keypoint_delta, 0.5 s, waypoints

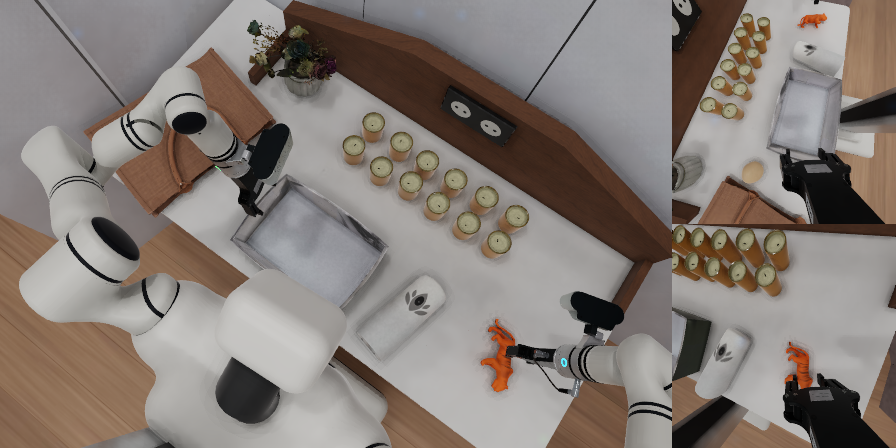R 358 1035 22, -22 97 6, 93 23 -27, 42. L -152 956 330, 20 98 -8, -36 0 -93, 61. Camera 1118, -1 96 27, 100 1 0

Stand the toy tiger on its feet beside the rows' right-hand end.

R493561505495499500504501500 L500500500498500496502500504
